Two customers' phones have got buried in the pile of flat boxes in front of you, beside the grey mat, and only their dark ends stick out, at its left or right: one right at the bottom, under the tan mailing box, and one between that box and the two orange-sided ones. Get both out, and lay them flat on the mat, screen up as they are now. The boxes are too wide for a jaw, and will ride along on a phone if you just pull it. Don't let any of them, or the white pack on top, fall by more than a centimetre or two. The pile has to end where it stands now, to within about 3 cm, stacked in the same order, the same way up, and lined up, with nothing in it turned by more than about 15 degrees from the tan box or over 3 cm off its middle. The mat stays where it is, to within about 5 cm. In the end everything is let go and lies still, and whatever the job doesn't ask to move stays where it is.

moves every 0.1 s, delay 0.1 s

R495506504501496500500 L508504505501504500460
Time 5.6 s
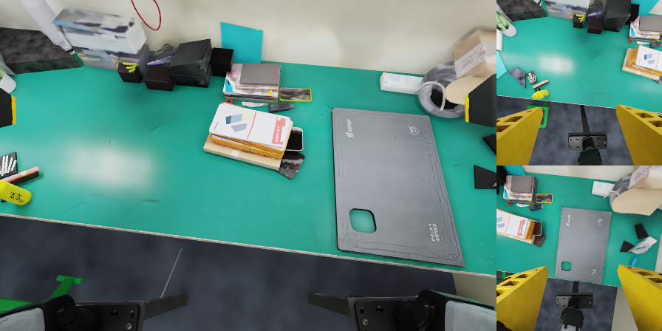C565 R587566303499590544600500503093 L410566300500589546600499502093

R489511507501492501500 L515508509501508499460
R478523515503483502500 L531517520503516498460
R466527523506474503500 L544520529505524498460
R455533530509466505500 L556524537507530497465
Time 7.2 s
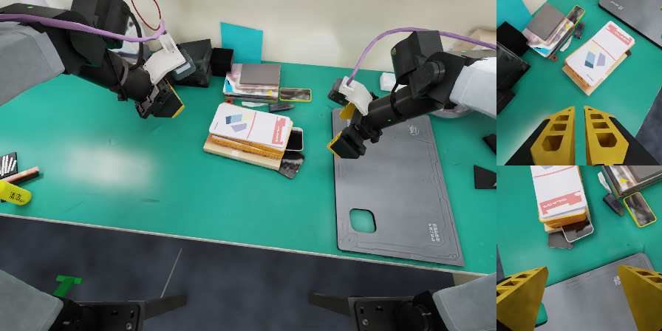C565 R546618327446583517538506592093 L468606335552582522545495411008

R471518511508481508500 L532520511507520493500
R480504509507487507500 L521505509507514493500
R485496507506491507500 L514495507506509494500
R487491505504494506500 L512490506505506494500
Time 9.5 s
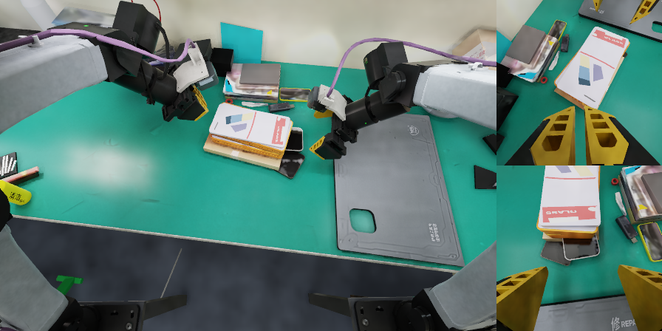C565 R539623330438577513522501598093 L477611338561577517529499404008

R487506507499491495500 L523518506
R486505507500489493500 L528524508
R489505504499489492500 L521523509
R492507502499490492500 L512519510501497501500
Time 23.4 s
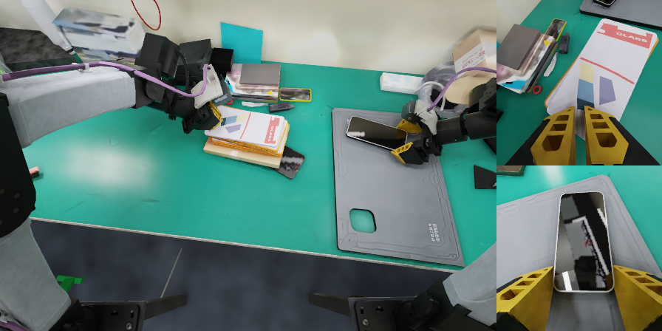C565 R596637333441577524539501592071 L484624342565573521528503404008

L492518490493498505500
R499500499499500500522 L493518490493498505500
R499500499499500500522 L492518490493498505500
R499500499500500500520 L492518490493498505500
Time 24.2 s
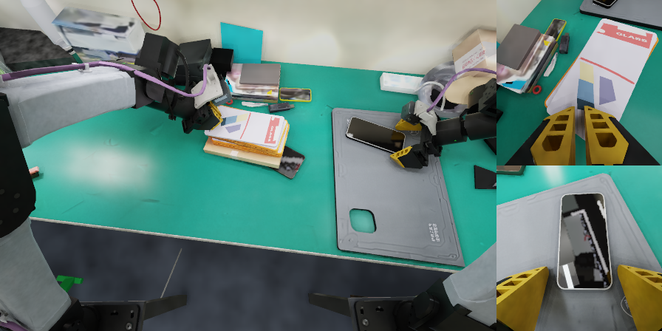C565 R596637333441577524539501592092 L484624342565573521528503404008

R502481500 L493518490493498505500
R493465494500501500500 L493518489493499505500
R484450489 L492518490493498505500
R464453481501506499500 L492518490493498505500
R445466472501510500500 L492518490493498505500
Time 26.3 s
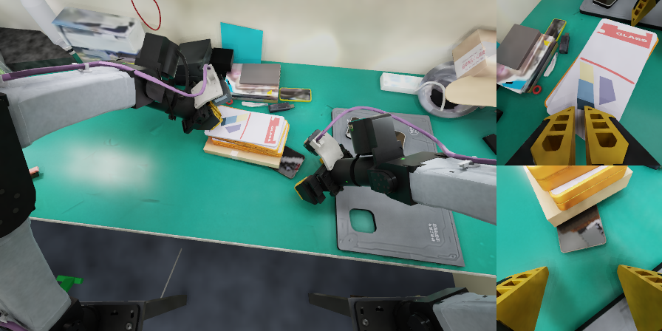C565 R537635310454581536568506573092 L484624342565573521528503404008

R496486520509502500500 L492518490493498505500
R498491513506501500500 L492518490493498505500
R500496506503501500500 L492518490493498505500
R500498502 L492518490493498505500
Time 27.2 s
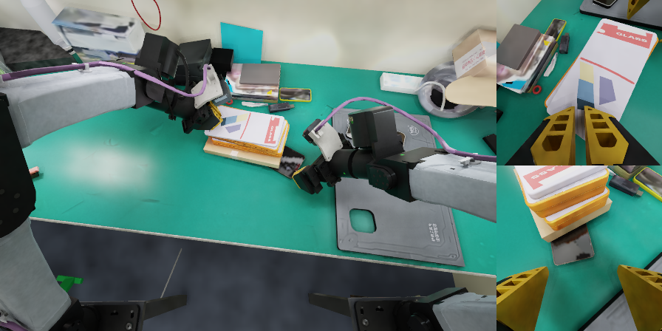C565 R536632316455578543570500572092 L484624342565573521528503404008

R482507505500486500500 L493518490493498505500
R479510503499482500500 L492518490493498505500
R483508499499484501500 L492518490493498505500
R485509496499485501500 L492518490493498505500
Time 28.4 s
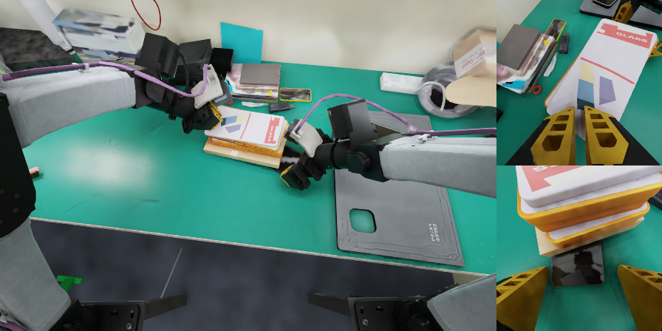C565 R528638320449578535556500583092 L484624342565573521528503404008

R496508496499496501500 L493518489493498505500
R497506495499496501500 L493518489493498505500
R497506494499496501500 L492518490493498505500
R497506494499496501500 L492518490493498505500
R497506494499496501500 L492518490493498505500
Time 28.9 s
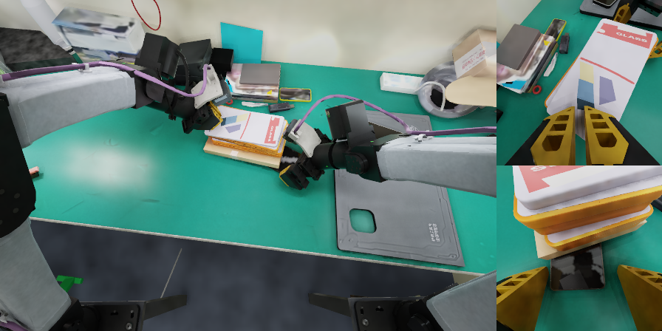C565 R527638320448578535555499583092 L484624342565573521528503404008

R498506494499497501500 L492518490493498505500
R499506494498497500500 L492518490493498505500
R500506493498498500500 L492518490493498505500
R501506493 L492518490493498505500
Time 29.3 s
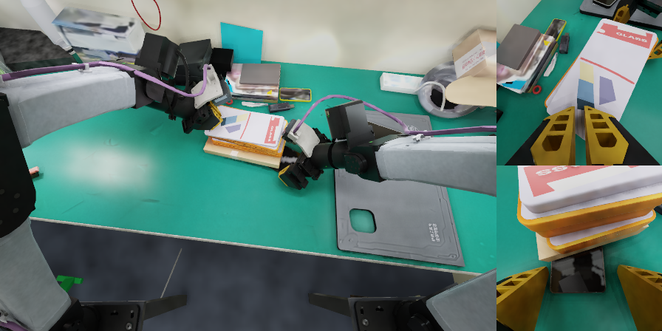C565 R527639320446577534553500585092 L484624342565573521528503404008

R501502495 L492518490493498505500
R501501496 L492518490493498505500
R501500497 L492518489493498505500
R501499498 L492518490493498505500
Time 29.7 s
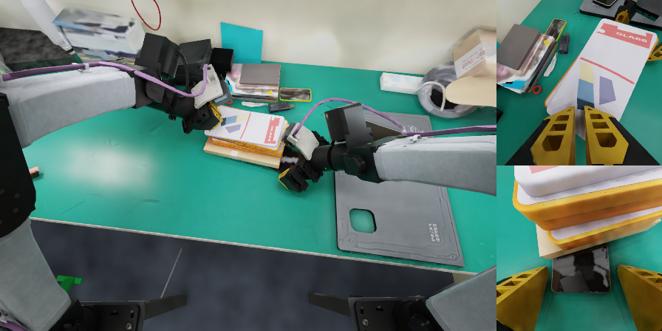C565 R527640319446578533552500585092 L484624342565573521528503404008

L492518490493498505500
L492518490493498505500
L493518489493498505500
R501499498 L493518490493498505500
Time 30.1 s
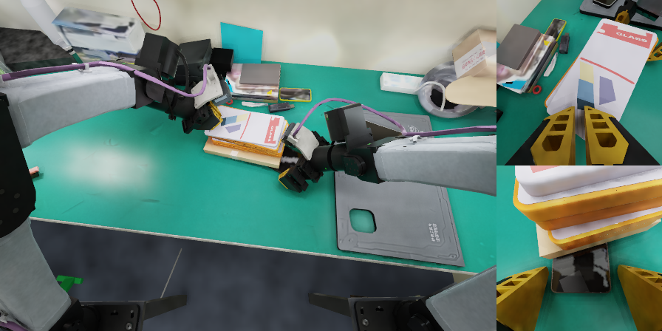C565 R527640319446577533552500585092 L484624342565573521528503404008

L492518490493498505500
L492518490493498505500
L492518490493498505500
L492518490493498505500
L492518490493498505500
L492518490493498505500
R500499500499500499460 L492518490493498505500
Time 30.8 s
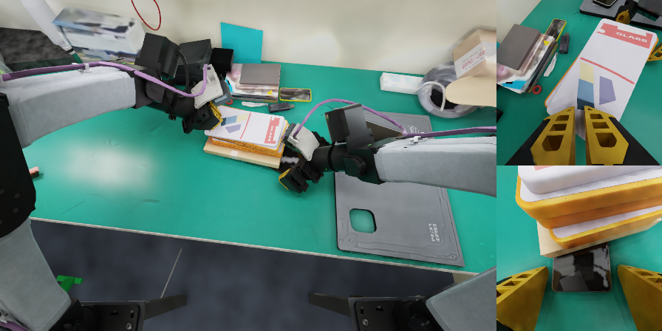C565 R527640319446578533552500585092 L484624342565573521528503404008

R500499500499500500460 L492518490493498505500
R501500502500501499460 L492518490493498505500
R500500502500500500460 L492518490493498505500
R500499502500500500460 L492518490493498505500
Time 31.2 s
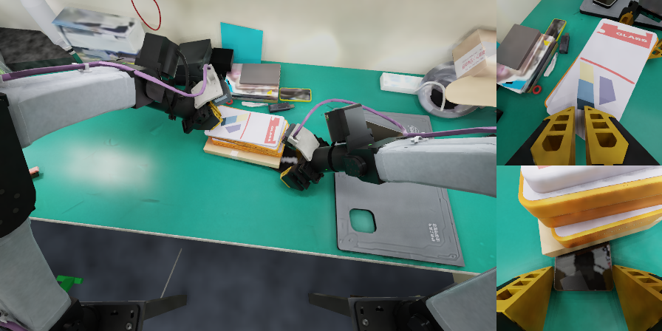C565 R527640319446578532552501585076 L484624342565573521528503404008

R500495502498500497490 L493518489493498505500
R500490502497500494490 L493518489493498505500
R499484502495500491490 L492518490493498505500
R499481501494501489490 L492518490493498505500
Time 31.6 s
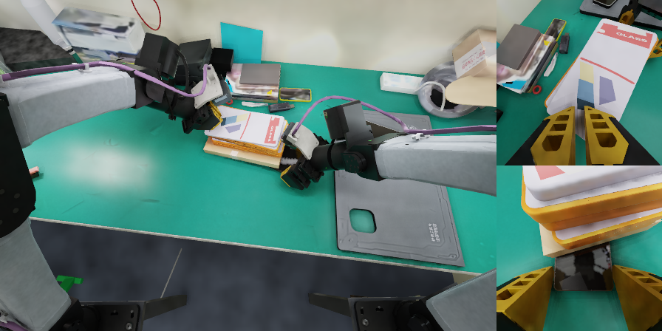C565 R527638319449581530552501586076 L484624342565573521528503404008

R499481501494501489490 L492518490493498505500
R500480501494501490490 L492518490493498505500
R500485501496501493490 L493518490493498505500
R500488501498500496490 L493519489493499505500
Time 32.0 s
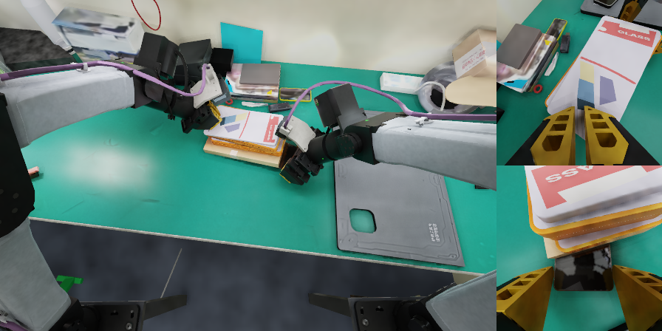C565 R526634319459588525552500585076 L483624342565573522528504404008

R499491502 L494519489493499505500
R499492502 L494519489493499505500
R499492502 L494519489493499505500
R499492502 L494519489493499505500
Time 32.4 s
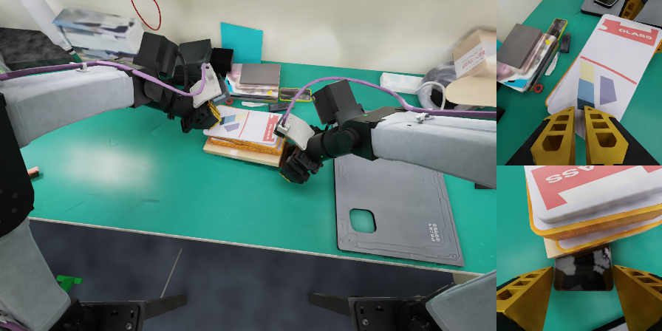C565 R526634319460588524552500585076 L483624342565573522528504404008

R499493502 L495519489493499505500
R499494503 L495519489493499505500
R498495503 L495520489493499505500
R498495503 L495519489493499505500
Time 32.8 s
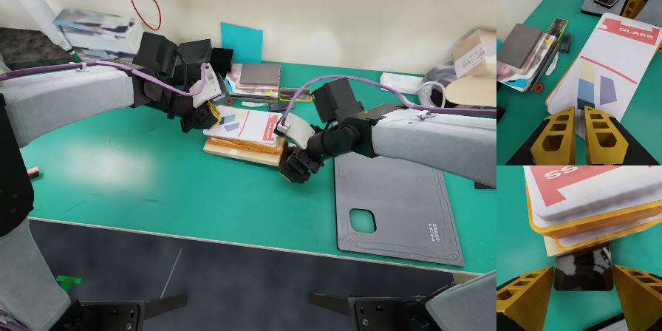C565 R527633319461589523552501585076 L483624342565573522528504404008

R498495503 L495519489493499505500
R498496503 L495520489493499505500
R506496499 L496519488493499505500
R514497494 L497519488493499505500
R524497486 L497519488493499505500
R533498479 L498520488493499505500
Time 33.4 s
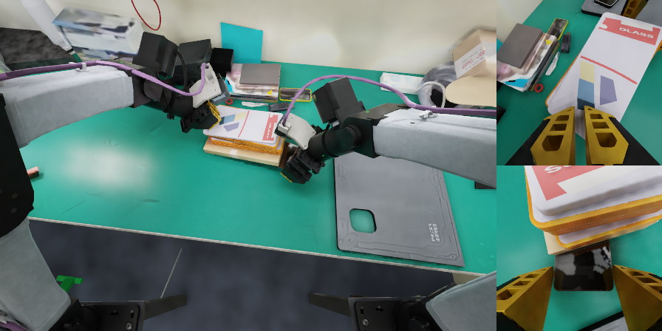C565 R529633317462590523552501585076 L483624342565573522528504404007

R536500477502499502490 L499520488493499505500
R535501479503499503490 L499519488493499505500
R533501480503498503490 L499519488493499504500
R532502480503497503490 L499518488493499504500
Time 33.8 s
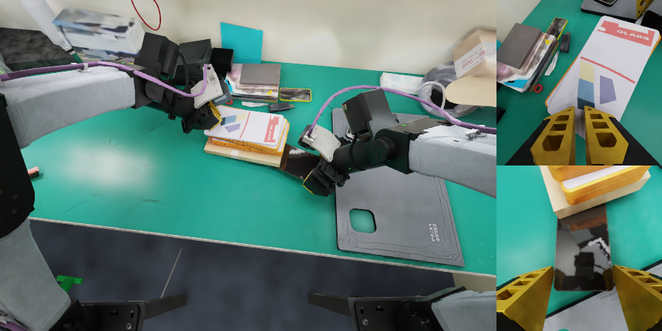C565 R542632309462590523554501584076 L483624342564573522528505404007

R532503480503497503490 L499518488493499504500
R532504479502497503490 L500518488493499503500
R532505477502496503490 L499517488493499503500
R532507476501496502490 L499517489492499503500
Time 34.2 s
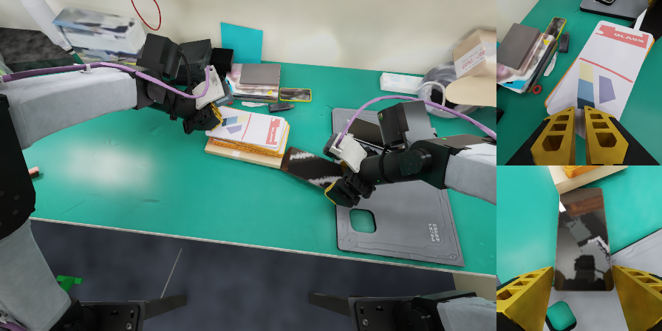C565 R553631303461589525555501583076 L484625341564574522528505404007

R532507474501496502490 L498517489492498503500
R530507473501495503490 L497516489492498503500
R526502473504497509490 L498512490492498503500
R522496474508498515490 L498508491493498503500
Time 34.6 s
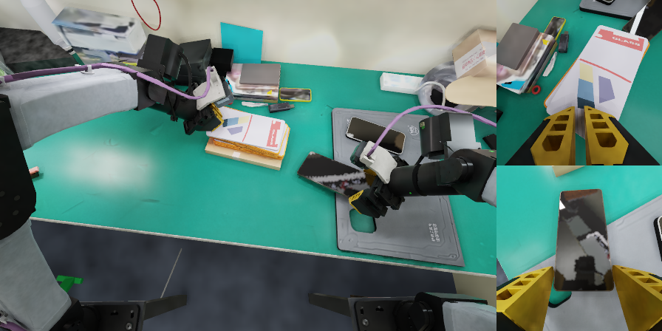C565 R566629298460587528557499582076 L484625341564574522528505404007

R514494478509498517490 L500493494493498503500
R507493482509497517490 L502477497493499503500
R497498487506495513490 L503468499493499503500
R491503489503495510490 L507460502496499500500
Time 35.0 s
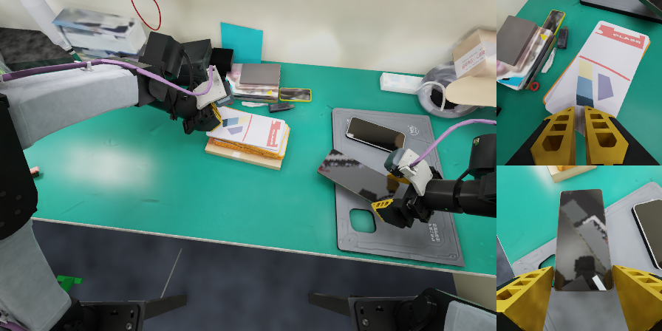C565 R573625294452579538560498580076 L482625340558579518529500404007

R489506491501495507490 L510462504499500496500
R490508492499497506490 L511468504501501495500
R491508493499498506490 L511473504502501494500
R493508493499498505490 L512475505503501493500
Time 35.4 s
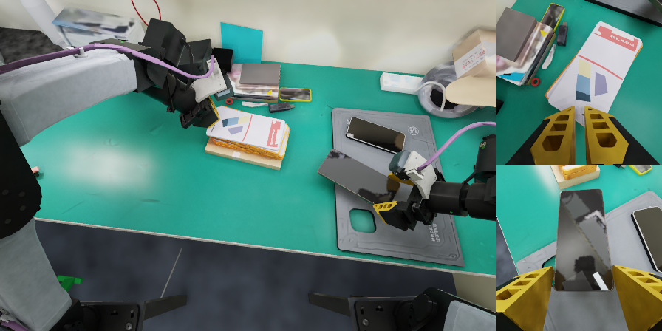C565 R572624293448577538558498582076 L482621339556582515530497405007

R495507495499499504490 L513474507504501493500
R497505499 L513473508505501493500
R499504500 L512476507505501493500
R500503500 L510481504503501494500
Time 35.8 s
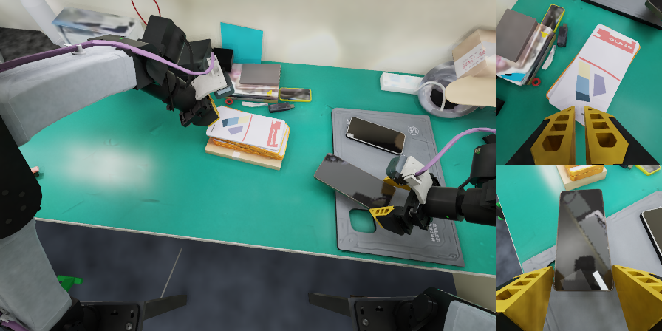C565 R570626291445575536556501583076 L483619340557581516530498405007

R501502501 L507486502502501495500
R502501502 L505487503503501496500
R502501502 L503491502503501497500
R501500502 L502493502503501498500
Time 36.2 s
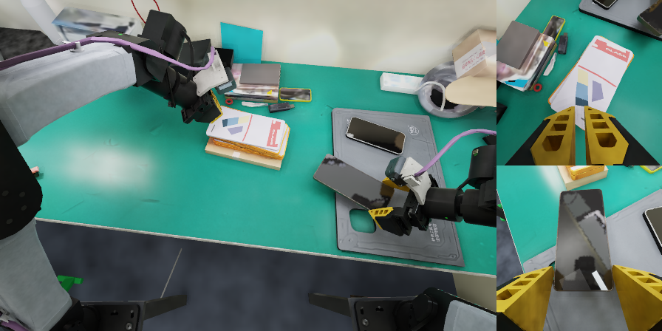C565 R570626292445575536556502583076 L485617340560579516529496405007

L501494503
L500494503
L500495503
L500495502
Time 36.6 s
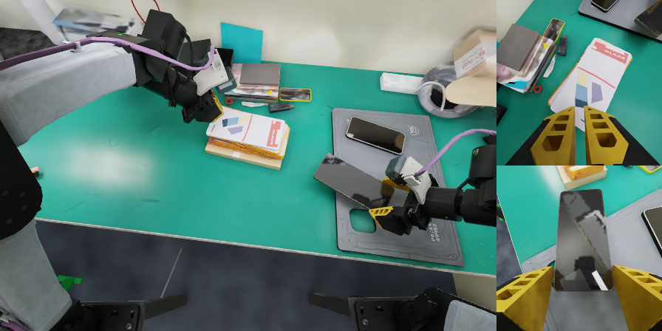C565 R570626292445575536556501583076 L485617341561578516529497404007

L499496501
L499497500
hold
L499502499
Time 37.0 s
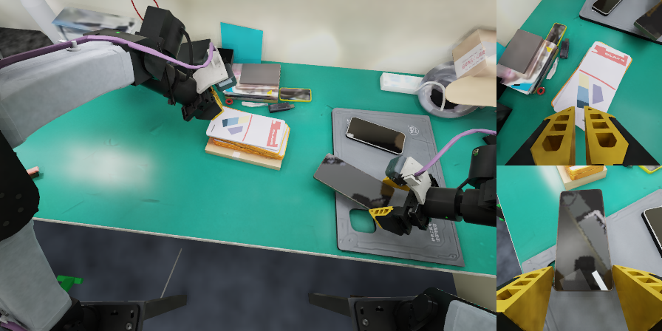C565 R570626292445575536556501583076 L485615341561577518529499404007

L499504499
L499504499
L499504499
L499504499
L499504499
R509501501 L499504499
R518502502500500501490 L499504499
R536502505501499501490 L499503499
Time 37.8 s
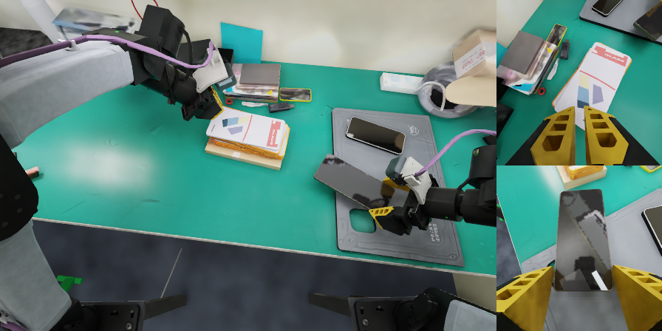C565 R572627292445575537558502581076 L485615341561577518529499404007

R547500508503497501490 L499504499
R548499507504494502490 L499503499
R541500503504492503490 L499503499
R523503497502492504490 L499503499
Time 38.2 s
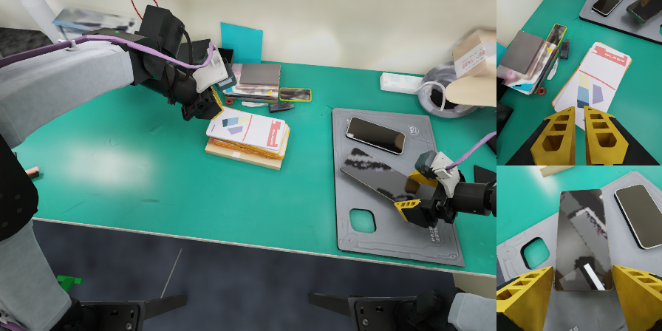C565 R591629297447575540560499580076 L485615341561577518529499404007

R509505494501493504490 L499503499
R498507492500494505490 L499502500
R494510493499495505490
R493511495499497505490
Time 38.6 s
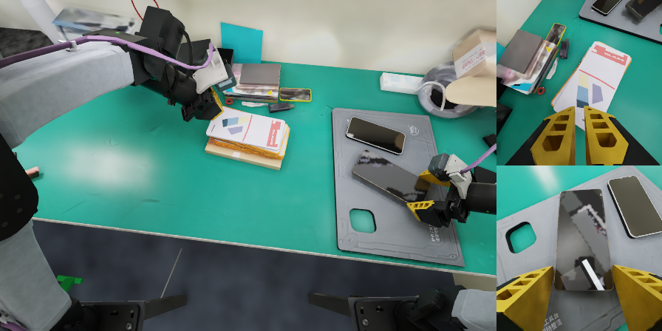C565 R595633297445574539556498583076 L485615341561577518529499404007

R495512496499498504490
R495508496500499504490
R494505495499499504490
R493503494499499504490
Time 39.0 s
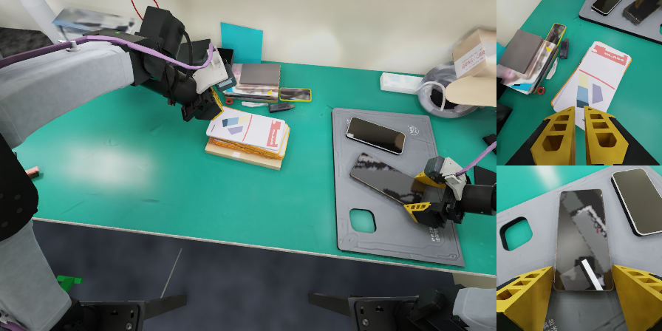C565 R596635297445574539556498583076 L485615341561577518529499404007

R492502493499499504490
R492502493498499504490
R491502492498499505490
R492502493498499505490
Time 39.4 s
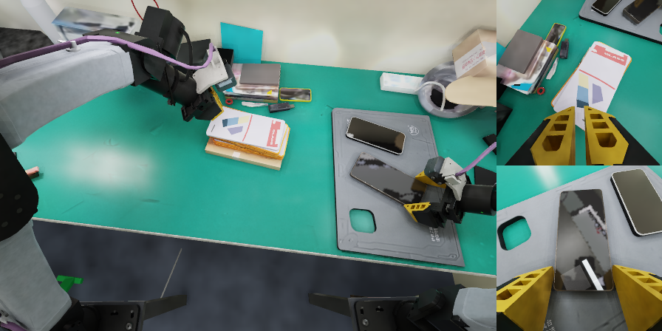C565 R595635297444574539555497583076 L485615341561577518529499404007

R493501494498499504490
R495500495498500503490
R495499495498500502490
R497499496
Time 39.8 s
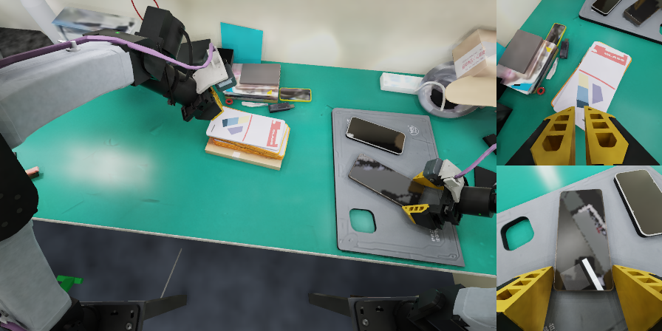C565 R594636296442572538555499584076 L485615341561577518529499404007

R498499498
hold
hold
hold
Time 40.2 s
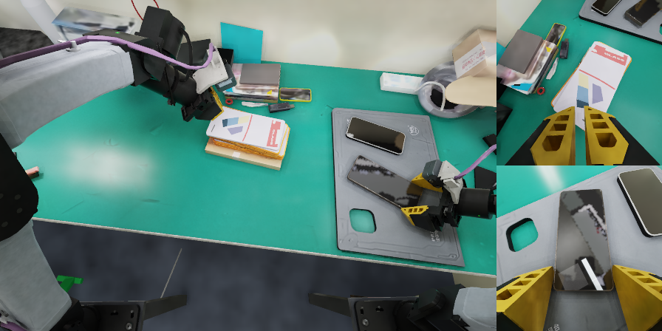C565 R594636295442572537555501584076 L485615341561577517529499404007

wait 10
R501499500500500500517
R501499501500500500517
R501499501500500500515
R502500500
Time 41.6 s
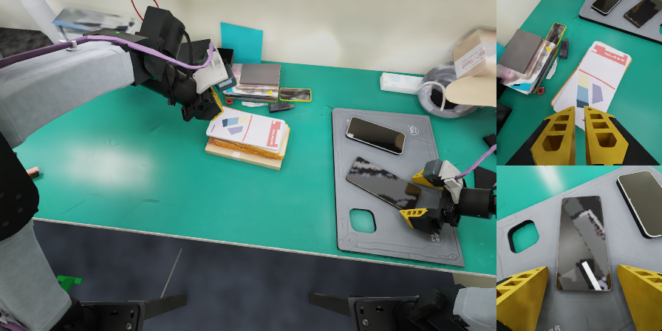C565 R593635296440571538555502584092 L485615341561577517529499404007

R503501500
R503501500
R504494499
R506486498
R510473495
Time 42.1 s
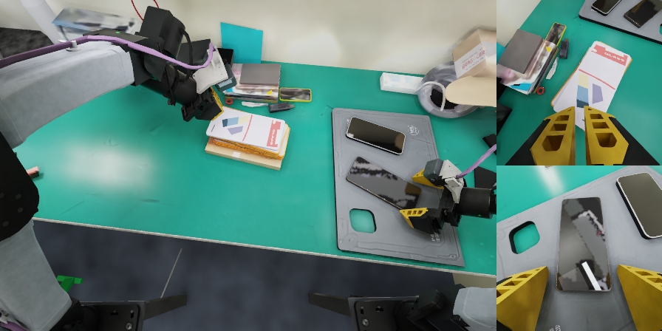C565 R593634296440571538555502584092 L485615341561577517529499404007

R514463490
R518458484
R519458478497498500500
R514468476496497500500
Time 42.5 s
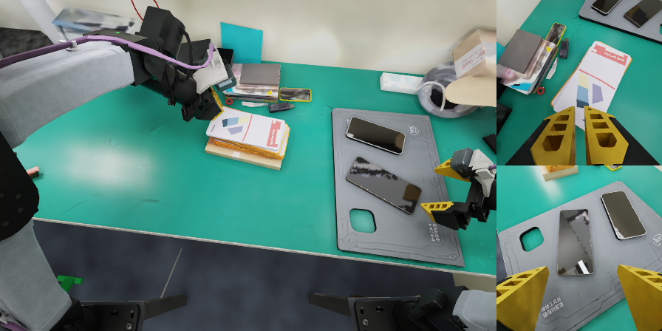C565 R601620295443571542557497582092 L485615341561577517529499404007

R508477477495496501500
R499489481495496501500
R497496487496496501500
R497500490497497500500
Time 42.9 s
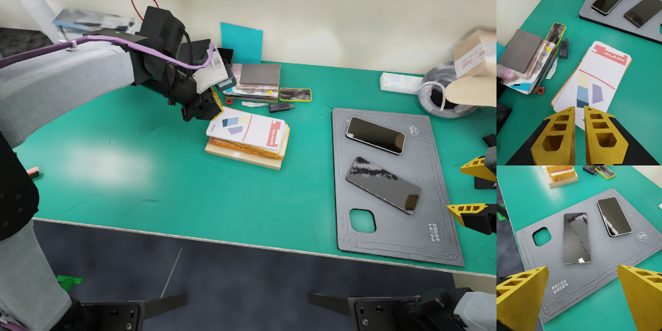C565 R603614292442570540557500582092 L485615341561577517529499404007

R499501493497497499500
R501502494498498498500
R502502495498498498500
R502502496
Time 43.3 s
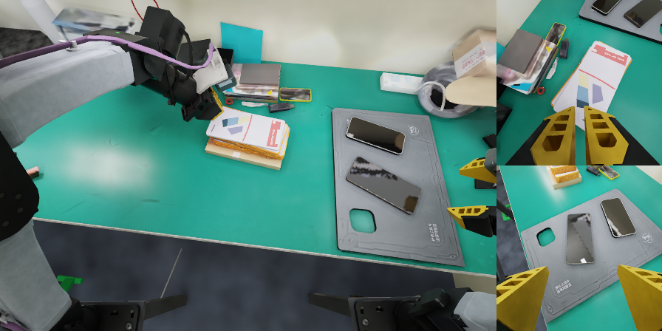C565 R603614291441571539555501583092 L485615341561577517529499404007

R501501497
R501501498
hold
hold
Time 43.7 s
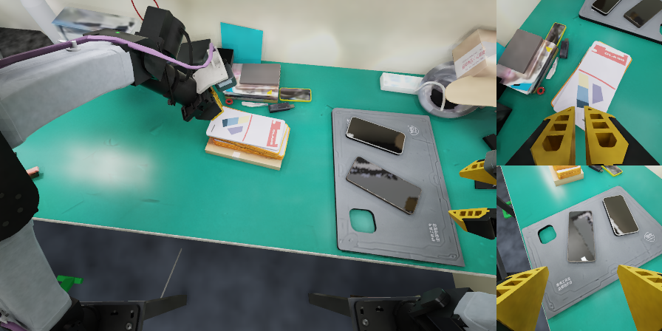C565 R603614290441572537554501584092 L485615341561577517529499404007

hold
hold
L494494498500500500540
L487487496500500500540
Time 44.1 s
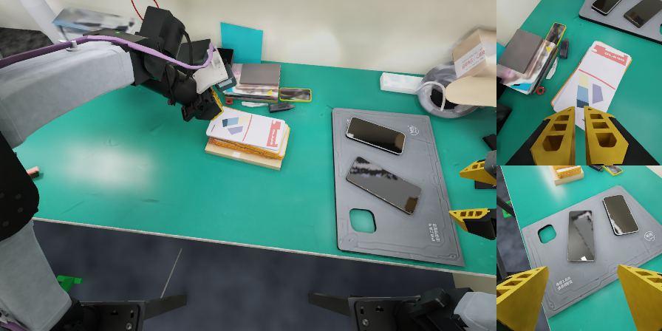C565 R603614290441572537554501584092 L485615341561577517529499404027

L475473492500500500540
L464458489500500500540
L465451489502500499536
L472447488503501497517
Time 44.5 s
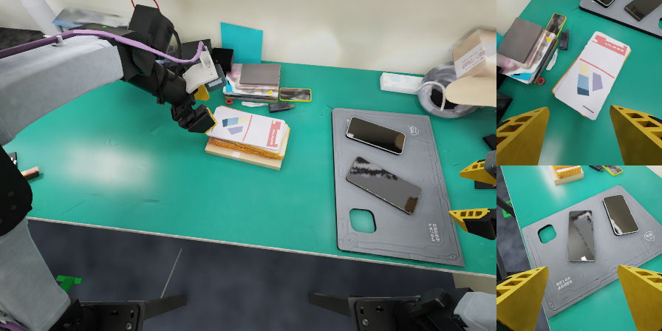C565 R603614290441572537554501584092 L476612340558580516531497405089

L487460487503502497500
L496474487501503496500
L501483488500502497500
L502484490501502496500
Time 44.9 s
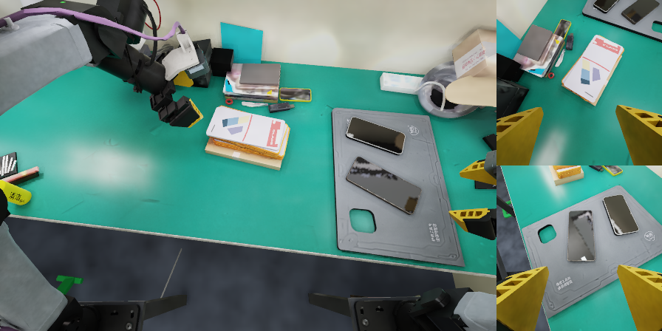C565 R603614290441572537554501584092 L472606339558580517530499405092

L502483492501501496500
L502483493502501496500
L501485493501501497500
L501490495
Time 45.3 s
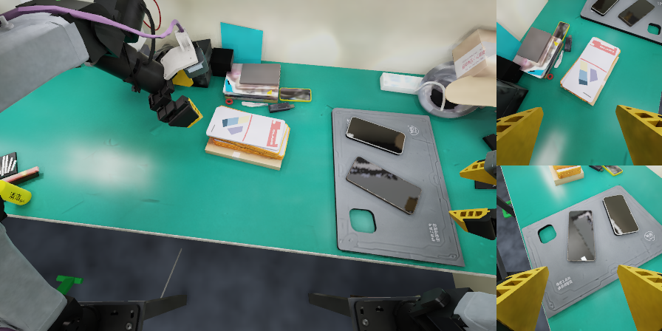C565 R603614290441572537554501584092 L473602338560578518529500404092

L500498496
L499503498
L499504500
L499504500
